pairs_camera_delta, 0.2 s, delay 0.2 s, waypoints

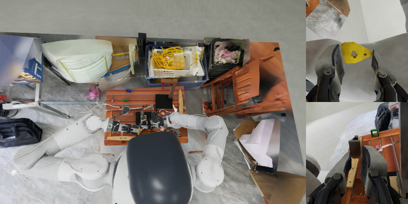R -78 160 1183, -99 13 -6, -14 -79 59, 13. L -88 163 981, 94 22 26, 28 -6 -96, 43. Camera 1325, 0 -30 -95

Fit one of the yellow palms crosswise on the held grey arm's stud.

R: position x=+0 y=+0 z=+0 grip=-13 | L: position x=-13 y=-6 z=-3 rotation rx=-6.0 ry=-0.5 rz=-7.7 grip=-13
